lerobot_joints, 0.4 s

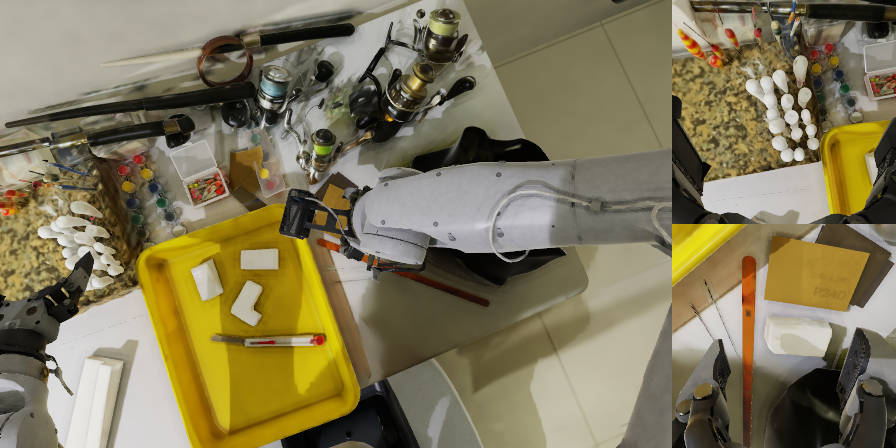R joints 16 -47 -45 -108 -1 11 39, 363 -169 75, 13 17 -98, 81 -59 1, 82. L joints 88 -84 -93 -126 77 -8 -64, 460 242 231, 81 -14 -58, -17 -99 0, 121. Camera 298 -105 907, 9 -5 -99, -39 -92 1
{"right_j1.pos": 15.8, "right_j2.pos": -47.3, "right_j3.pos": -44.6, "right_j4.pos": -107.8, "right_j5.pos": -1.1, "right_j6.pos": 11.1, "right_j7.pos": 39.4, "right_grip.pos": 68, "left_j1.pos": 88.1, "left_j2.pos": -83.7, "left_j3.pos": -93.4, "left_j4.pos": -126.2, "left_j5.pos": 77.0, "left_j6.pos": -7.5, "left_j7.pos": -64.1, "left_grip.pos": 100}

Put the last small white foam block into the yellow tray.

{"right_j1.pos": 13.2, "right_j2.pos": -43.5, "right_j3.pos": -43.5, "right_j4.pos": -107.5, "right_j5.pos": -3.9, "right_j6.pos": 10.3, "right_j7.pos": 39.9, "right_grip.pos": 68, "left_j1.pos": 88.1, "left_j2.pos": -83.7, "left_j3.pos": -93.4, "left_j4.pos": -126.2, "left_j5.pos": 77.0, "left_j6.pos": -7.5, "left_j7.pos": -64.1, "left_grip.pos": 100}
